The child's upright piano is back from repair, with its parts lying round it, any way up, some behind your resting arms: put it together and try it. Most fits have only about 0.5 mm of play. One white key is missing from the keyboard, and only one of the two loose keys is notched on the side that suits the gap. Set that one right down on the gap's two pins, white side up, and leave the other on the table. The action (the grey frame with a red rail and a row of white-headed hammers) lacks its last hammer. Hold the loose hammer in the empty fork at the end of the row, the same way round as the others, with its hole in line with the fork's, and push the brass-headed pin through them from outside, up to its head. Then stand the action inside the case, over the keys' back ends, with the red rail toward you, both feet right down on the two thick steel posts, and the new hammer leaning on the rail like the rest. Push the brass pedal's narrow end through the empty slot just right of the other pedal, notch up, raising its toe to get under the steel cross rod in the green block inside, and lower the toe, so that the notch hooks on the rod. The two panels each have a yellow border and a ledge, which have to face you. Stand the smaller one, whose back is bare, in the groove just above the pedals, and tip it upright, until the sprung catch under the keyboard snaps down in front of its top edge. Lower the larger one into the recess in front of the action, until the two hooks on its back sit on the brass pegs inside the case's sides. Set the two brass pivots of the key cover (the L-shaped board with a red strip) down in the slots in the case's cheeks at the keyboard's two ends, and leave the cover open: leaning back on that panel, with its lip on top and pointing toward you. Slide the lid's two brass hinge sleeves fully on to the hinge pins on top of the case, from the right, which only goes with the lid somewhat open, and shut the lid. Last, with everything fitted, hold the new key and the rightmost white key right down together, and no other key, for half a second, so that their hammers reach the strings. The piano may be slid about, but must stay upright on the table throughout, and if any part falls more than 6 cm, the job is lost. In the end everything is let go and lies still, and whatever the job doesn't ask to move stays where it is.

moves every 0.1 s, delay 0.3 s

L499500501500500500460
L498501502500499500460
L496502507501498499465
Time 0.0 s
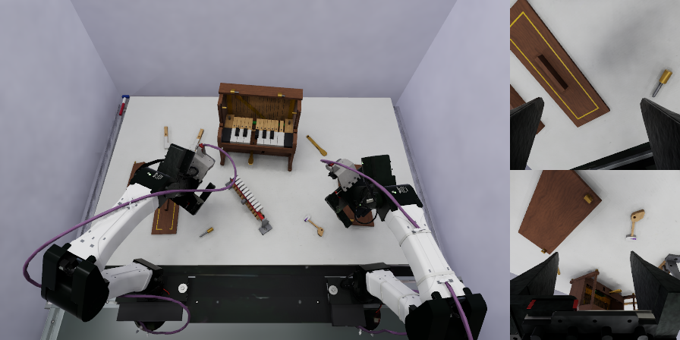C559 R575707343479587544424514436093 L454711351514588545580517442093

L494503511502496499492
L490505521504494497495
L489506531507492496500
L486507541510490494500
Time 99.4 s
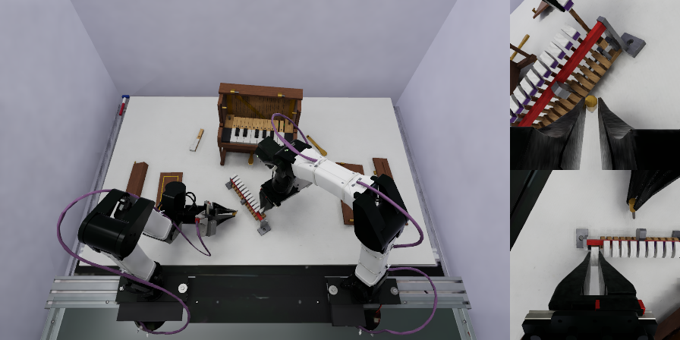C559 R514716344488599494442498581009 L493725344599516501491559420010

hold
hold
hold
hold
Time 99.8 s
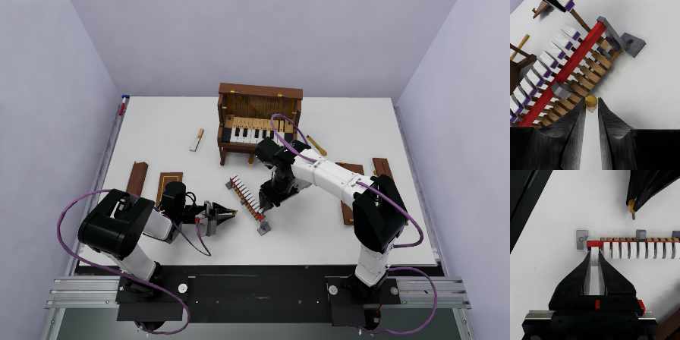C559 R514716344488599494442498582009 L493725344599516501491559420010

hold
hold
hold
hold
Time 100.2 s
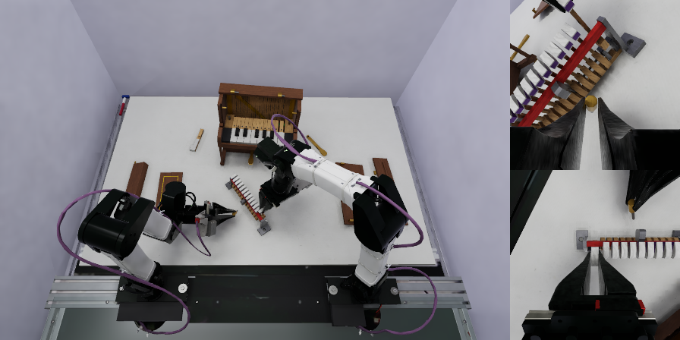C559 R514716344488599494443498582009 L493725344599516501491559420011

hold
R500501500
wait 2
R500502500499501500492
R500502500
R500503500
R500503500
R500504501499500499492
R499503501
R499503501
R499504501
R499505501
R499506501499500499492
R499506501
R499507501
R499507501498500498492
R499507501
R500507501
R500506501
R500504501
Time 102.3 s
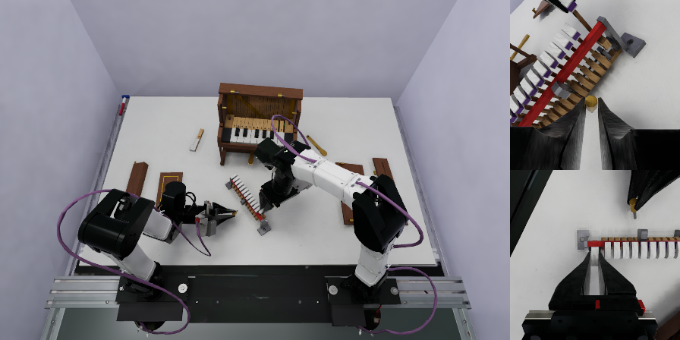C559 R514717343488599493443499582009 L493725344599516501491559420011

R500502500
hold
R500498501
R499498500
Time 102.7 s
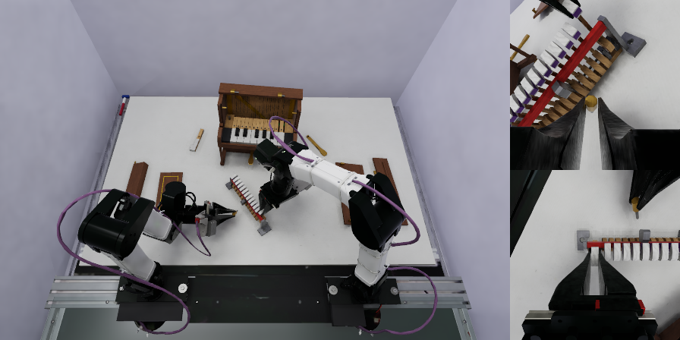C559 R514719343490599492444501583009 L493725344599516501491559420011

hold
hold
hold
hold
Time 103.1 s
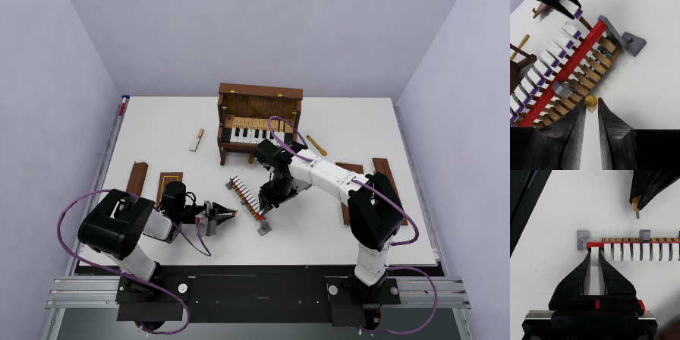C559 R514719343490599491444501583009 L493725344599516501491559420011

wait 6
R500501500
R500502500
R500503500
R500503500
R500504500
R499504500
R499505500500500501492
R499506499
R500506500
R500507499
R500508499
R500508499
R500509499500500501492
R500509498
R500509498
R500509498
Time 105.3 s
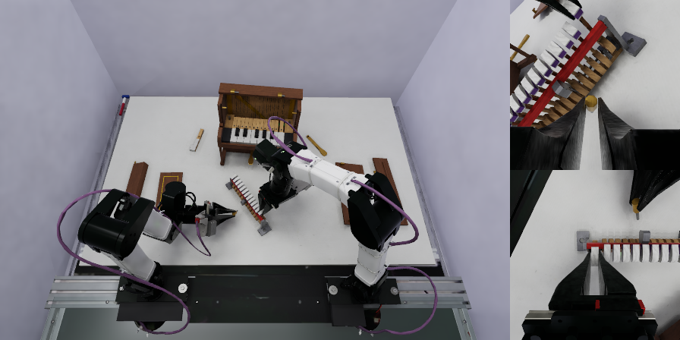C559 R514719343490599491443501582009 L493725344599516501491559420011

R500508498
R501508498
R501507498
R501507499
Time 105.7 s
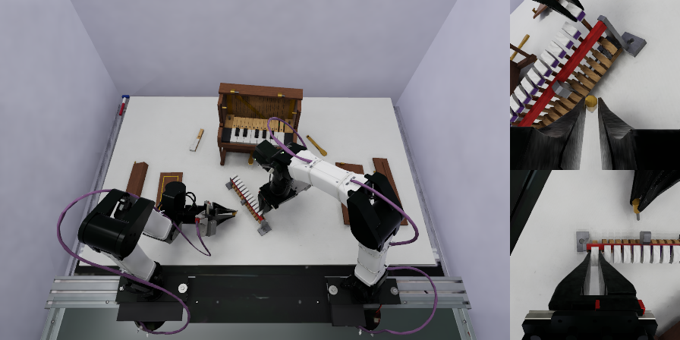C559 R514720343490599492443501582009 L493725344599516501491559420011

R501507498
R501506498
R501505499
hold
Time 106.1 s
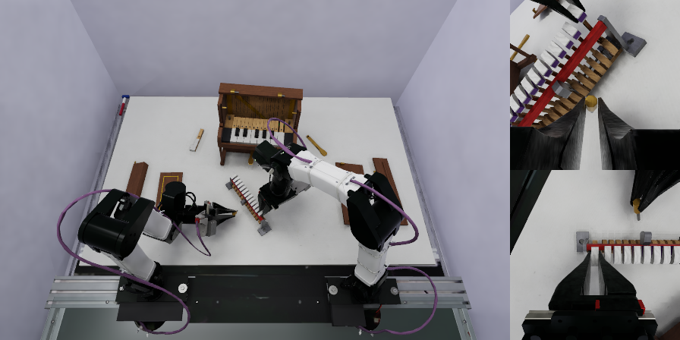C559 R514720343490599492443501582009 L493725344599516501491559420011

hold
hold
hold
hold
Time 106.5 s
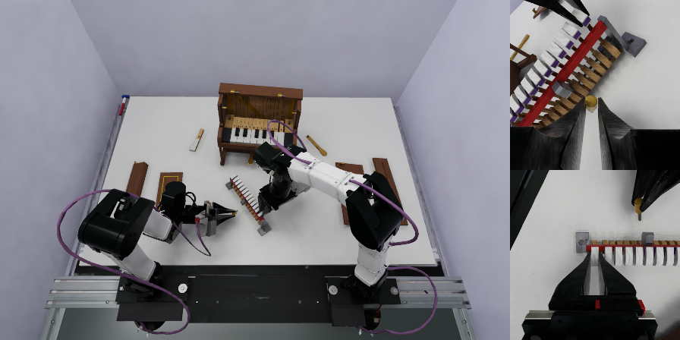C559 R514722343489599492443500582009 L493725344599516501491559420011

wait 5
L500500499
L501499498
L501499497501500502490
L502499496
L503498494501500505490
L505497491501500506490
L507497485501500509490
L509498483501500512490
